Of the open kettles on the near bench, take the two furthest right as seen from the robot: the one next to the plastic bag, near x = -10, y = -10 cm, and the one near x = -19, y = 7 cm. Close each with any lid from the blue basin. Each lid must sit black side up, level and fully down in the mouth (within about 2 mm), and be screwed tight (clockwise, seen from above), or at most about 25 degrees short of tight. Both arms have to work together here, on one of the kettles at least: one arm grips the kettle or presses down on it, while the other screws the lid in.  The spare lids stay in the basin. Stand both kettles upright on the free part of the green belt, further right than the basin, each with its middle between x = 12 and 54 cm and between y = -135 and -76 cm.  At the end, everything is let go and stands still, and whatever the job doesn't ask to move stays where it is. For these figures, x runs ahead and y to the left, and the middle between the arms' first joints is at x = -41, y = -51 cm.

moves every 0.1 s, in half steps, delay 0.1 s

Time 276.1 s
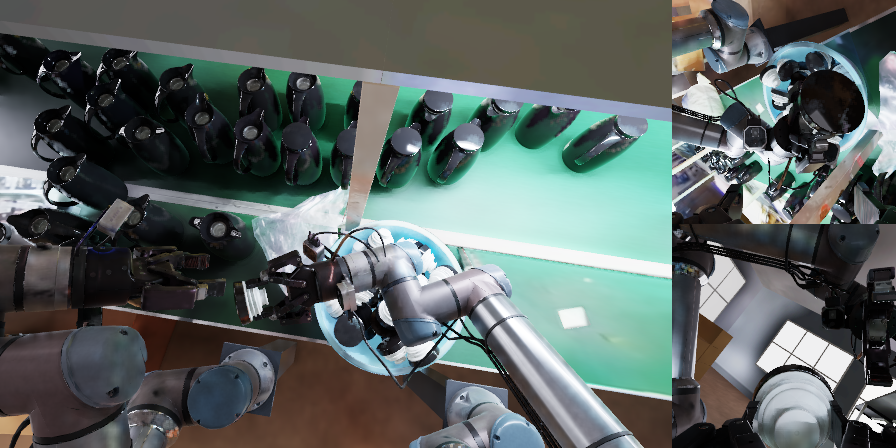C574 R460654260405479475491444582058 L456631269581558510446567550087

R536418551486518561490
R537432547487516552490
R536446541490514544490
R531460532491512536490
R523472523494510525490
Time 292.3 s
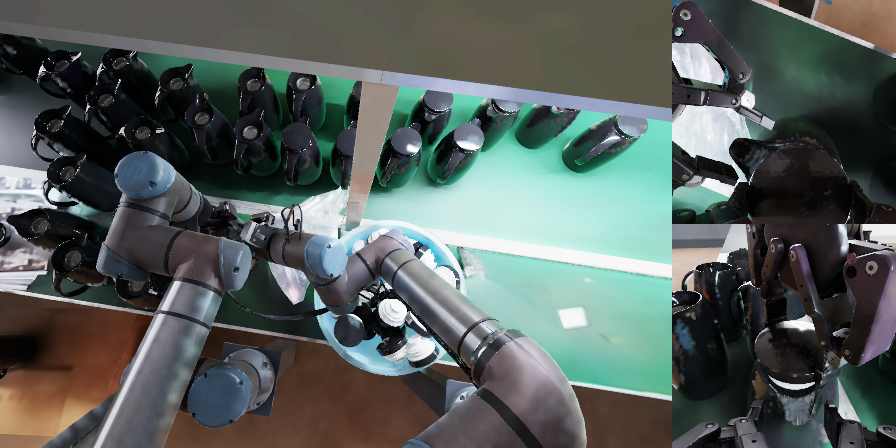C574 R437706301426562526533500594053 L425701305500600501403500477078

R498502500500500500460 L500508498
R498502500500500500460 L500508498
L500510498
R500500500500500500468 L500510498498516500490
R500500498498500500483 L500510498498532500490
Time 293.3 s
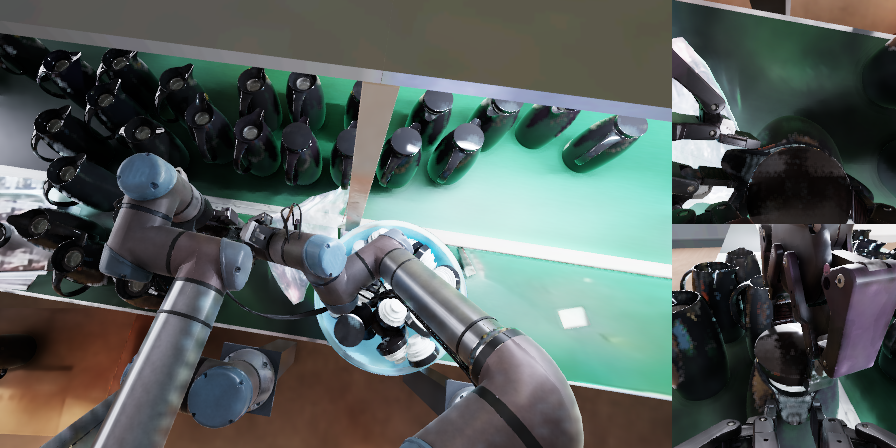C574 R437706301426562527534500594030 L425703305500600501400500501078

L500506498498628500490
L500502498498656500490
L500502498498676500490
L500500500500500500490
L500500500500500500490
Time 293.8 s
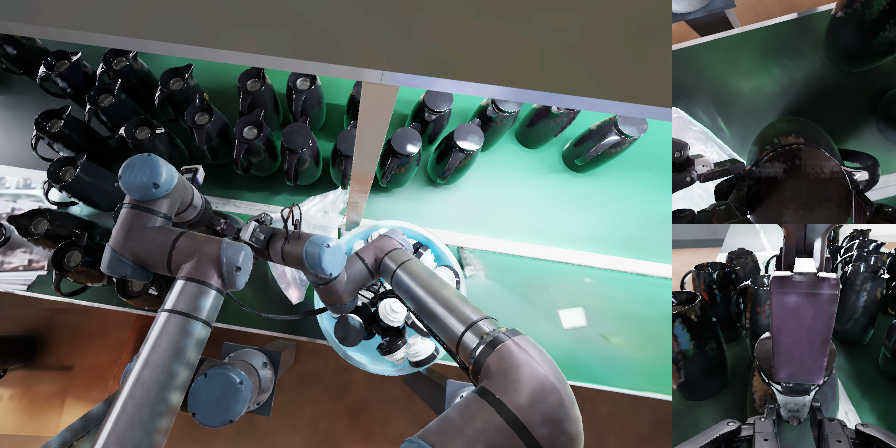C574 R437706301426562526534500594030 L425703305500600500409500541078

hold
hold
hold
hold
L500502500500502500490
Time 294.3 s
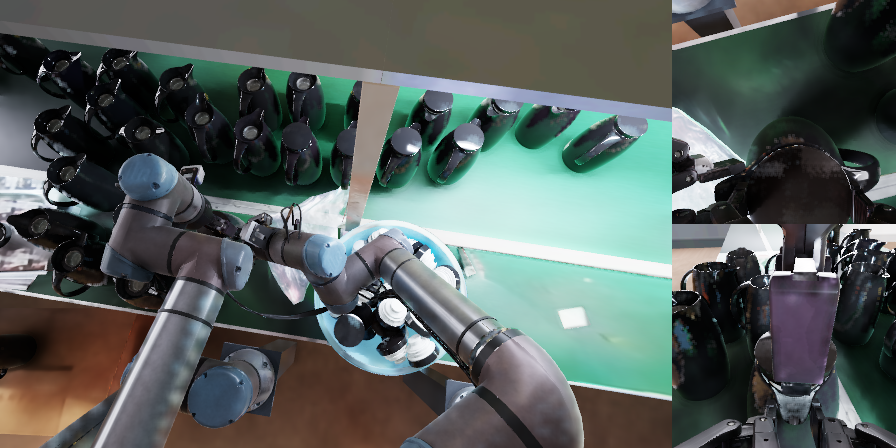C574 R437706301426562526534500594030 L425703305500600500408500540078

L500502500500506500490
L500502500500518500490
L500504500500528500490
L500504500500540500490
L500504500500548500490
L500504498500538500490
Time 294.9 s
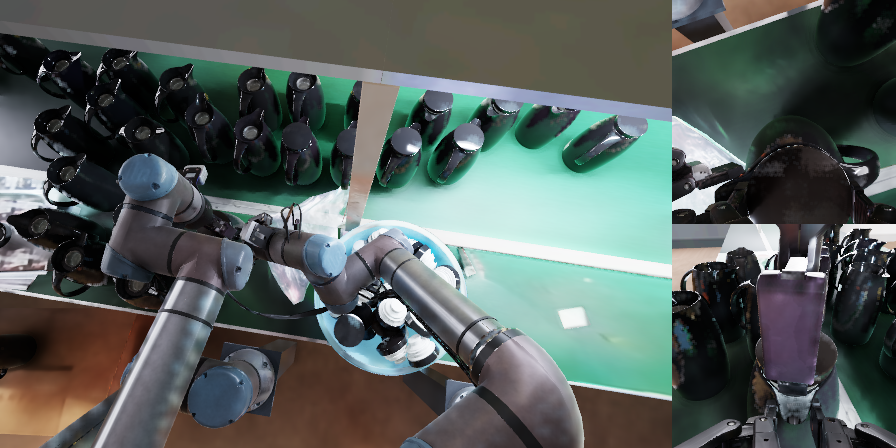C574 R437706301426562526534501594030 L425703305500600501413500549078

L498504498500528500490
L500500500500500500490
hold
hold
hold
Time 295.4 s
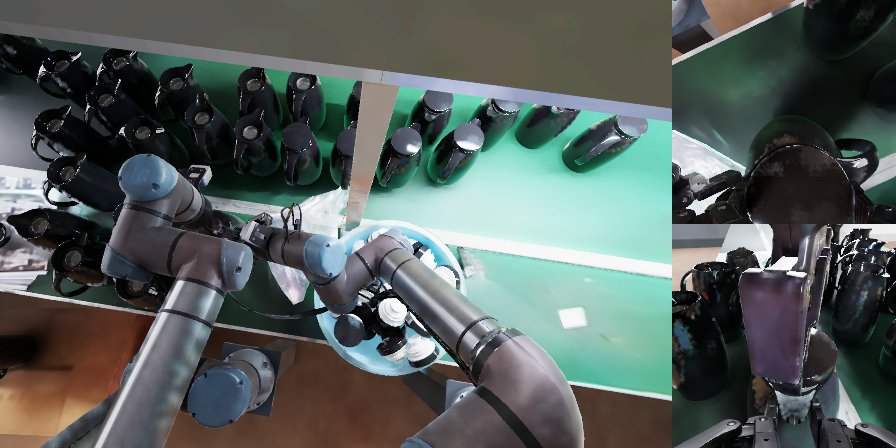C574 R437706301426562526534501594029 L425703305501600501417500556078

hold
hold
hold
L500500500500512500490
L500500500500520500490
L500500500500528500490
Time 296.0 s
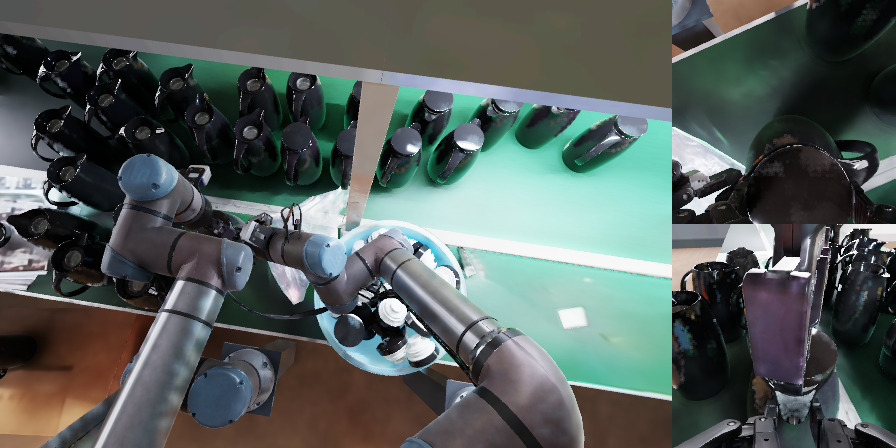C574 R437706301426562526534501594029 L425703305501600501417500556078

L500498500500534500490
L500498500500528500490
L500498500500520500490
L500498500500512500490
hold
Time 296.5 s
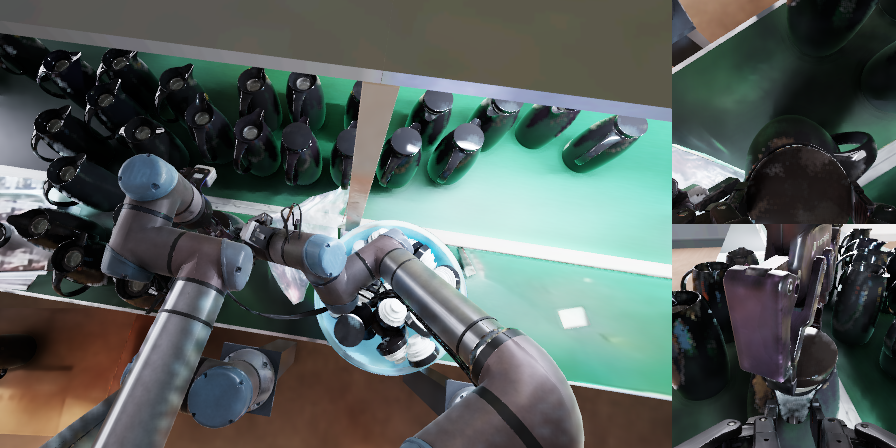C574 R437706301426562526534501594029 L425703305501600501425500566078

hold
hold
hold
L500500500500538500490
L500500500500576502490
